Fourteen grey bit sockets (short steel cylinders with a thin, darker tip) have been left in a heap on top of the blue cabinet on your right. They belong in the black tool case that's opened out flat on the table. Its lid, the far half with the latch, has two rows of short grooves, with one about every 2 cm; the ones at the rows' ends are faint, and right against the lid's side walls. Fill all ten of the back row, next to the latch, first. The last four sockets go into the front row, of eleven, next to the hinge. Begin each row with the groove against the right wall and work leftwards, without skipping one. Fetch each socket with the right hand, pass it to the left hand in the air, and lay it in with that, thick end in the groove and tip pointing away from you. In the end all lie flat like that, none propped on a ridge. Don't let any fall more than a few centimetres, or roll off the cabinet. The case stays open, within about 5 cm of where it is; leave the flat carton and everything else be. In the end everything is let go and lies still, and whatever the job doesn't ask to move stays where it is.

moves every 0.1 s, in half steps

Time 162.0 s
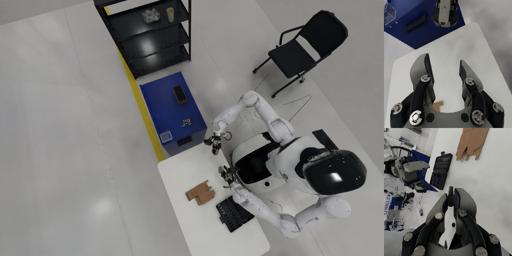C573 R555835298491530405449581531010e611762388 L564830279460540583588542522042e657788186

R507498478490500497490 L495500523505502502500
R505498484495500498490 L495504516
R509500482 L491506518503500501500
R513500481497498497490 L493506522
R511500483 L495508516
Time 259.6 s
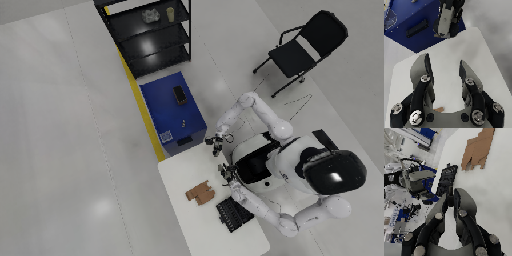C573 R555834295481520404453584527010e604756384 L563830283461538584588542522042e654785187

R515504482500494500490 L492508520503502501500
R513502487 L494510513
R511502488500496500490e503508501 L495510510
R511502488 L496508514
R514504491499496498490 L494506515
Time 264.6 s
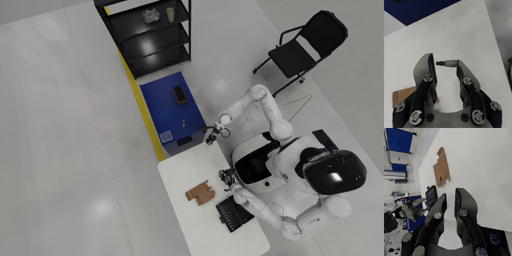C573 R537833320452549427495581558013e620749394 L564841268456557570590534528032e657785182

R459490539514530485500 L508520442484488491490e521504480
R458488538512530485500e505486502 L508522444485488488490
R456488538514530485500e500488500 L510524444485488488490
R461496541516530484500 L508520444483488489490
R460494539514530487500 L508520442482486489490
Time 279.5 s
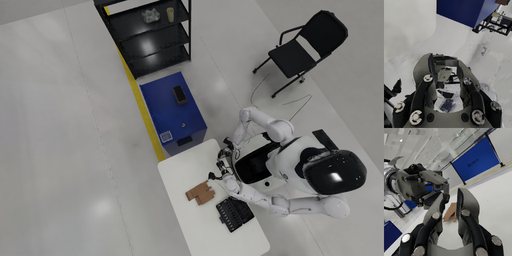C573 R559836295427464442433557548020e614792375 L560836290472552581465416542032e650794212

R464498557510494480500e512444553 L517492439490512508490
R457494555511496477500 L518506435481522513490
R454490550513496477494 L517518433475526515490
R453486548513496477494 L515522433475526515490
R452488546515498476495 L515526438475526513490
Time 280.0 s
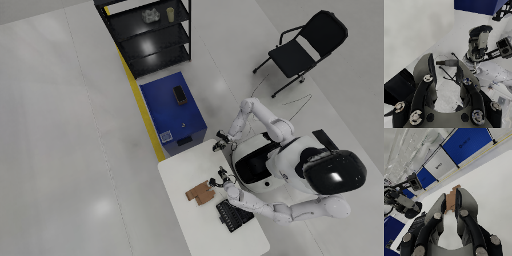C573 R548836308424487437445565553014e612775385 L564838274480562576484422560032e651790201

R450488547515498476500 L515528438475526513490
R450484545515500476500 L513528439475526515490
R448482545517502475500 L513528439473524513490
R451482542517502475500 L514526440473526513490
R450484545519504475500 L515524444475528515490
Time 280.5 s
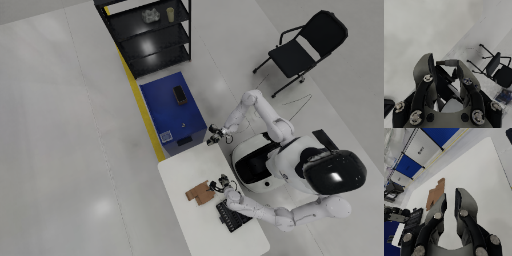C573 R536835320423516438463568563014e609755388 L567845259487576564510437577032e649785195

R450484545519506475500 L513524445475526515490
R447482543519506475500 L515524444475526513490
R447482543519508475500 L514522447475526513490
R448480545519512476500 L513524445475526513490
R447482543519512476500 L514524447475526513490
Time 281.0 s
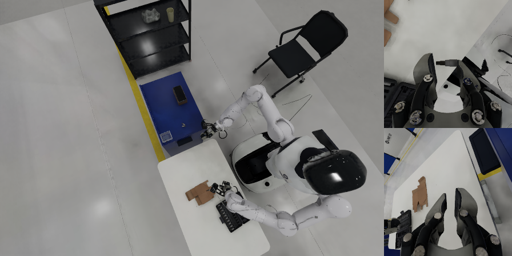C573 R524833332427546449485562577014e610739387 L570851245490587548536458583032e650782189

R449484543517514475500e496460489 L515524446475526515490
R444484547517516475500e494472489 L515522446475528515490
R448492547519516475500 L515524444475526515490
R447494548517518475500 L511522446475526515490
R446492546515520476500 L513524445475526513490
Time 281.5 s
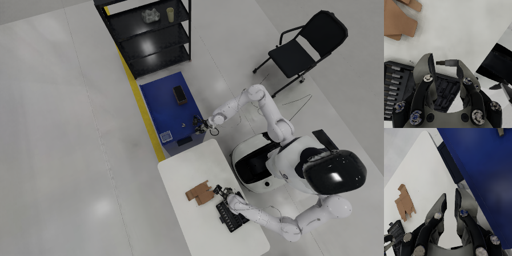C573 R512833345435570469511549587014e609737386 L573856231487594531559482579032e653779183

R446492546515522476500 L515524444475526513490
R445496544513522477500 L515526444475526515490
R445498544511522477500 L515528440475528515490
R445502544509524478500 L517528439475528513490
R447500537504524482500 L516526442477524512490
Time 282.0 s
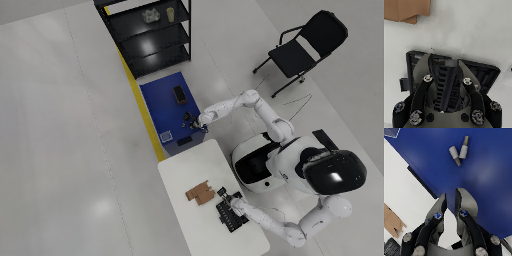C573 R503834357449585490534531589013e607758386 L575862218480597515576505565032e657777177

R449494524501522485500e457586449 L514524453482520510490e523508480
R455488515499518490500 L512520462486516507490e520510485
R471488508499510496500 L511514482492508503490
R480496509499506498500 L508510487496504501490
R483500512501506496500 L507512483496504501490
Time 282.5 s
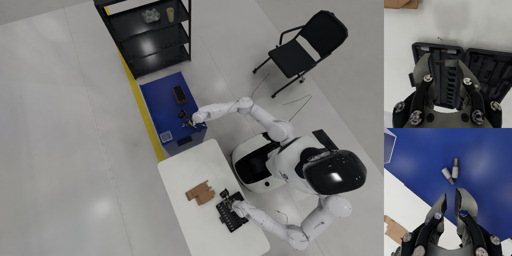C573 R495834363457590498548524584013e599770377 L577866209475597507582518554032e661778173

R483502512501506496500 L509514478496504501490
R484498508 L509512484496504501490
R486500507499504498500 L508510487
R488500508501504497500 L507510489498504501490
R487500506501504497500 L506510487496504501490
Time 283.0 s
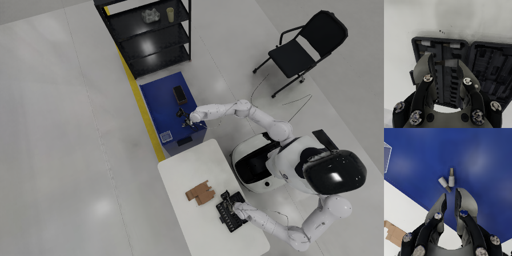C573 R492835366459591501551522583013e595771373 L578867205473596505583521551032e663778172

R488500508 L506512487
R492498503 L504508494
L505506496
L503504497
L504504499
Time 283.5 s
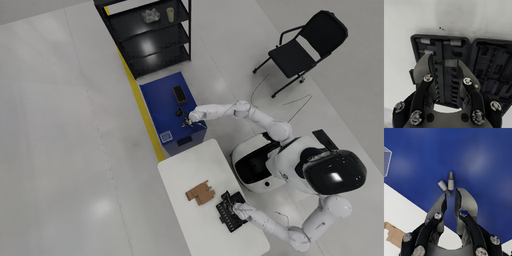C573 R490835366459591501552522583013e594772371 L578868204473596504584521551032e663778171

L504504499
L504504499
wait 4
R494512502 L500514500500502500490
R489524504 L500530500
R485530505 L502532499
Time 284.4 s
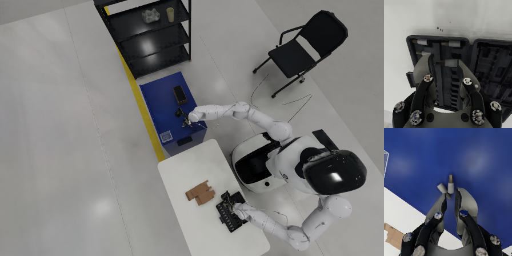C573 R489838367460592501552522583013e592773369 L579872203473596504584521550032e663779172

R485528505500498500500 L501526502
R486526503 L498516501
R486524503 L499512503
R490518501 L499506503
R492514501 L499502503
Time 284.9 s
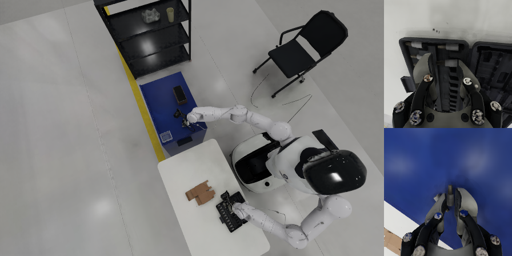C573 R486844367460592501551522583013e589774363 L579876203474596504584521550032e663781173

R494506502
hold
R502504499502500499493 L498498501500502500514
R502504499502500499493 L498498501500502500505
L498498501
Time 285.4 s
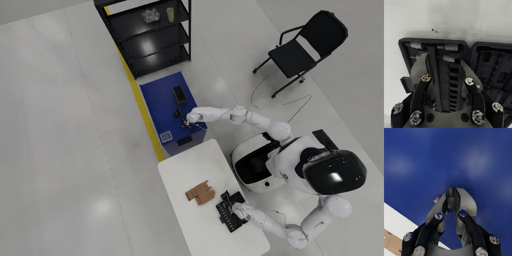C573 R486844367460591501552522583011e589774362 L579876204474596504585521549039e663781173

hold
hold
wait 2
R502490499 L500488500
R502478499 L500476500
R500456500 L500458500
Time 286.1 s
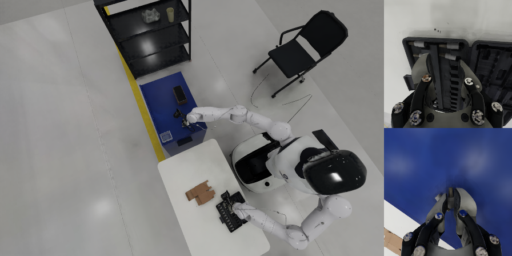C573 R486843367460592501551521583011e589774363 L579873204474596504585521549037e663780173

R497440503 L500444500
R494454502 L498460501
R494478502 L498484501
R498492501
R498492501 L504502499
R498492501
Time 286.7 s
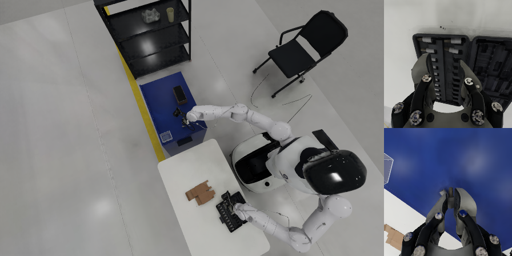C573 R486836367460592502551521583011e589772365 L578866204473596504585521549037e663777170

R498494501
R498494501
R498496501
hold
hold
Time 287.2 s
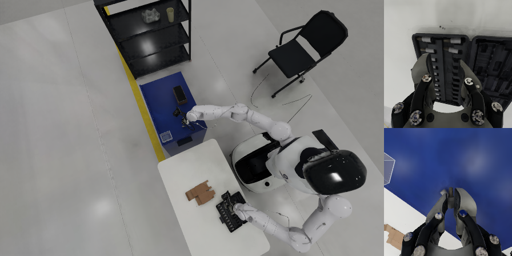C573 R486836367460592501551521583011e590771366 L579867204474596504585521549037e663777170

hold
hold
R519494481494492502490 L497488522503502503506
R537490460491484505490 L491476543506504504506
R548494456492476507490 L488470557509508508500
R554500454489470506490 L485468556512510511500
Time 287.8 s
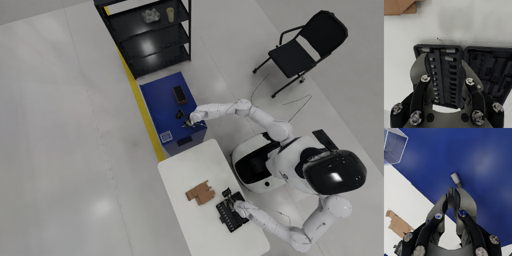C573 R492833359456589489539530587011e597770375 L578863212471595510586521547042e663777171

R555500456487468506490 L485466556515510512500
R553502457486470507490 L486468551515510512500
R555506456485470505490 L486468553515510512500
R555508458485470505490 L488468553515510512500
R555508458483470506490 L489470554517512511500
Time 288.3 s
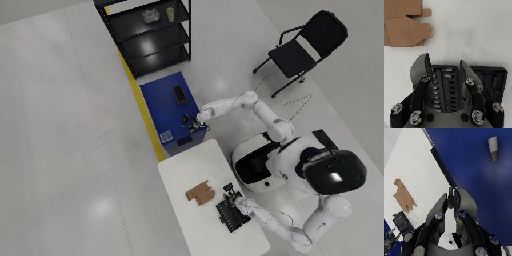C573 R504831345456581462512547587011e606761385 L575855226464590526588524542042e664777170

R555510458483470506490 L491470554517512511500
R556512460484472503490 L491470554517512513500e508516504
R556514460482474504490 L489470554517512513500e508518504
R555514458482476504490 L491472554517512511500
R555516458482476504490 L490470556517514513500
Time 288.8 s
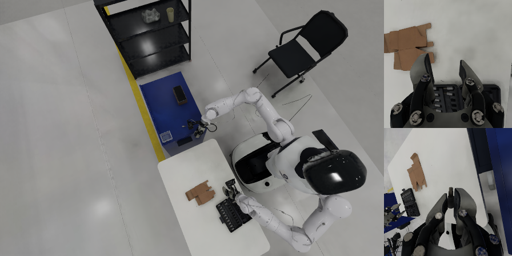C573 R516831333463569438487562577011e607749387 L572848239458580542589527536042e665779171

R554512454479478505490 L490470558517514513500
R552512455479480505490e497496499 L490470556517512513500
R552512455480482505490 L490470556517512513500
R554512454480484505490 L490472556517514513500
R554512454478484503490 L490474556517514511500
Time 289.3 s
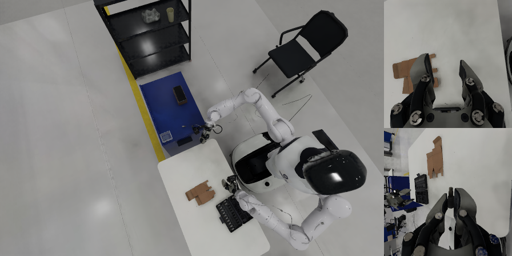C573 R529831320472553420470574560011e607749387 L570840254456568559590533530042e664781173

R553514452478486503490 L489474554517512511500
R551512451479488505490 L487474555517512511500e493520522
R553512450479490505490 L487476555517512511500e491522524
R553512452479492505490 L485476556517510511500
R553512452479494507490 L487478555517510511500
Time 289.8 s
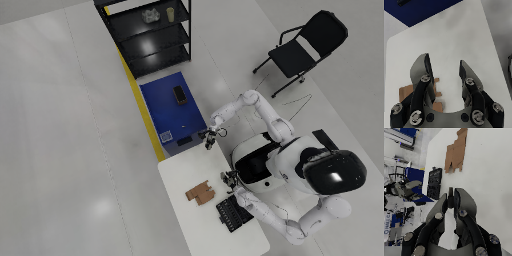C573 R541832308477535409460582541011e608756387 L568834268457554573589537525042e661785178

R553510450481494506490 L485480556514510510500
R555510450482496504490 L483484556514510510500
R534506469488498502490 L489490535508506506500
R531506474490498501490 L491498529506504504500
R529506473491500505490 L488498532506504506500
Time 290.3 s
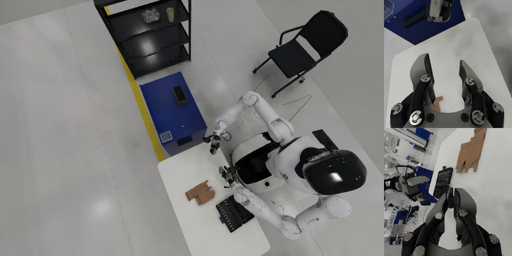C573 R550833298478523405454583530011e610761388 L565830278459544580588541523042e657787184

R534506469489500504490 L490498537508506506500
R523506481494500500490 L493500522505504502500
R518506485496500499490 L493504515
R516504486 L493506515
R518504485496500501490 L494506519
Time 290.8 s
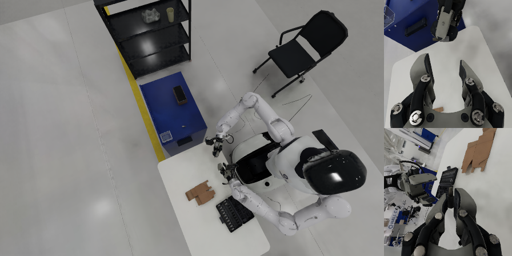C573 R554834293478518404452584526011e612765388 L563831284460541582588542522042e654788189

R516504486 L493504515
R515504489 L494504513
R513502489497500499490 L493504511
R513504489e514518504 L494504513501500502500
R511504490497502499490e516520503 L494504513
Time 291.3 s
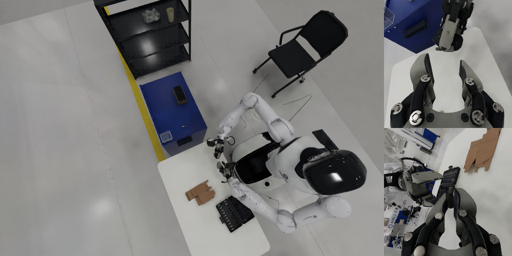C573 R557834291478516404452584525011e613767388 L561831287460541582588542522042e653788192

R509502495 L496502508
R506502498
hold
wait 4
L495504510
L491508518
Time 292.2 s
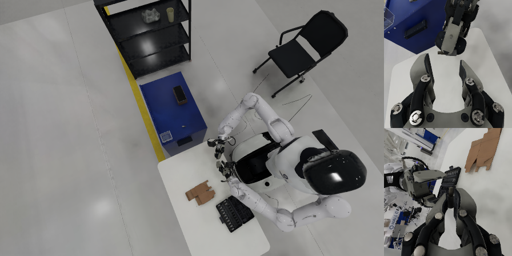C573 R558834290478516404452584525010e614768388 L560832289460540582588543522042e652788194

L492508520
L494508515
L496506508
L496506508
L495506510
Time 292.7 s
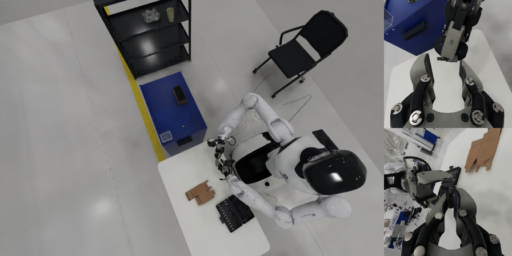C573 R558834290478516404452584525010e614768388 L559833292460540582588543522042e650788198

L498506511
L497504510
L496506506
L499502504500500500479
L501502502499500498479
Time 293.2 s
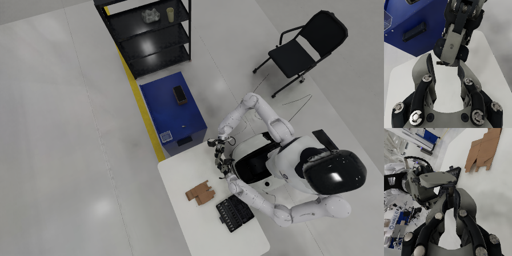C573 R558834290478516404452584525010e614768388 L558834293460540582588543522034e649788200

L500502500499500498485
L500502500500500500490
L500500500500500500490
L500500500500500500490
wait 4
R500500500498498501514
R500500500498498501509
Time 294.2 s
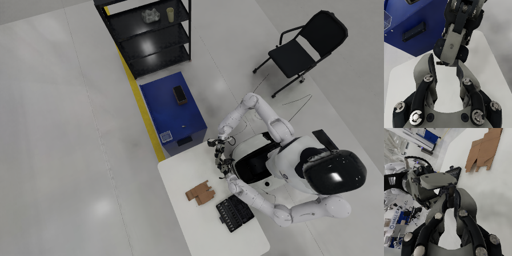C573 R558834290478515404452584524015e614768388 L558834294460540582588542522032e649788200

R498500501501500502507
R499502503
hold
hold
R505498520
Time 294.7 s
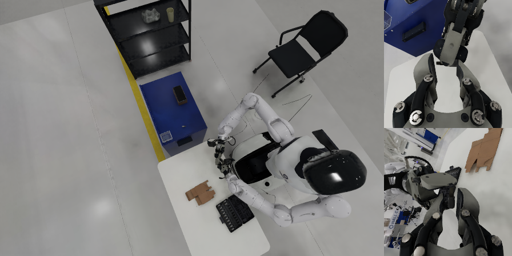C573 R558834291478515404451584524019e613766388 L558834294460540582588542522032e650788199

R507496538
R490496552513504494500 L511494477
R474498560524506490500 L520486453497498499490
R464494557530506490500 L520496434492494494490
R464496555533506486500 L519502437489492491490
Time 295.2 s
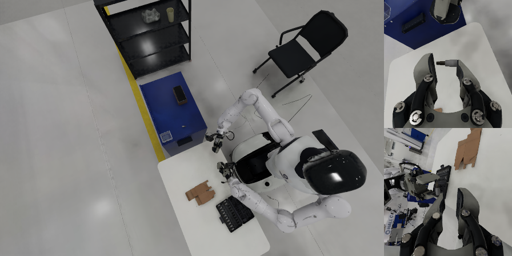C573 R552832304475530408459583539019e605746385 L562835284459545579589540523032e653788191

R459494554536506488494 L518512435486490490490
R459492554536504488494 L515516433485490493490
R459490554536506488500 L515518433484490491490
R455486553535506490500e500440477 L514520436483488489490
R453486554535504492500e507452485 L514520436483488489490e524502473
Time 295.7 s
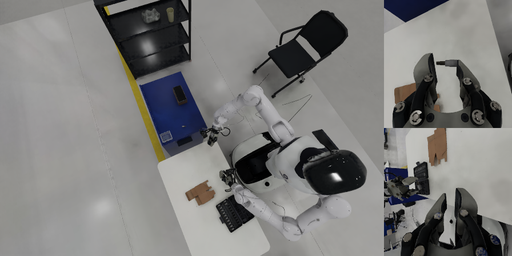C573 R543831318476560424471570565014e599725374 L566841267457560567590535527032e659787182

R449480553534506495500 L514520436483488489490e526504476
R447478554535506497500 L514522436483486489490
R450480553532506495500 L514522436483486489490
R451482555532504495500 L514522436483486489490
R451486555533504497500 L513520432481486487490
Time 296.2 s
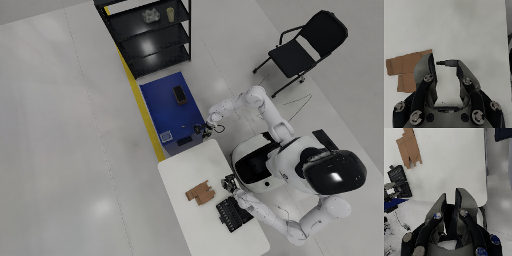C573 R531827332477581446479550584014e598716367 L570848250457575551590529533032e664786176

R449486553532504500500e493486479 L512520435481486487490
R450486553532504500500e492494482 L512520435482486489490
R448486552528504501500 L513522434481486487490
R447486550528504501500 L513524434481486487490
R445496548528504501500 L512522435482488489490
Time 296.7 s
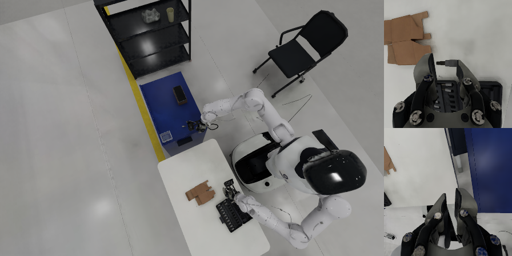C573 R519824345476592470483526595014e594715361 L573854233461586532589525539032e666784173

R441500543527504504500 L515524432481488487490
R440516533523504505500 L512524430483486487490e508504497
R439530521523504505500e463538472 L513526432483486489490e508508499
R442540516521504506500 L513528434483486489490
R444540515519504506500 L515528433483486489490
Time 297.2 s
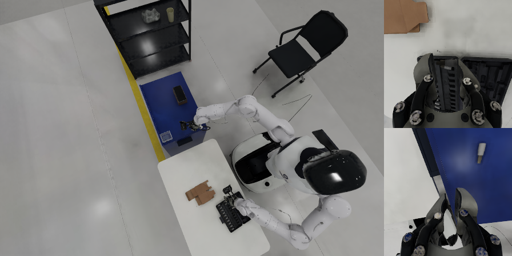C573 R504830352471595489486507599014e586722354 L577861216469594514586522545032e667785172

R466526512512502504500 L507516459492492494490
R470516517510500505500 L507514464492494496490
R464512525510502505500 L507516459490494495490
R462512526510502505500 L508518455489492493490
R479508513505502502500 L504508473494496496490
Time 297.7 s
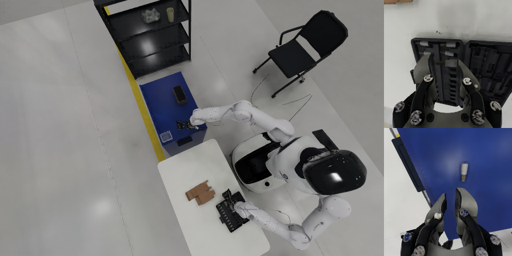C573 R496833357467594498488498599014e582729350 L579865207473596505585521549032e667784172

R483506512505500502500 L502506480497498499490
R481504513 L502508480497498499490
R482506515503500503500 L504510475
R485504511 L504508482497498499490
R487504511503502501500 L503508484
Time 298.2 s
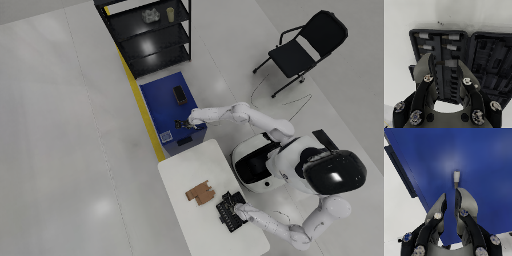C573 R492834360466594500489496599014e580733349 L580867202474597503584521550032e668784171

R487504511 L504508486497498499490
R489504510 L504508486
R488502508503500501500 L504508486497500497490
R492502507 L502504489
R496502501 L501500496
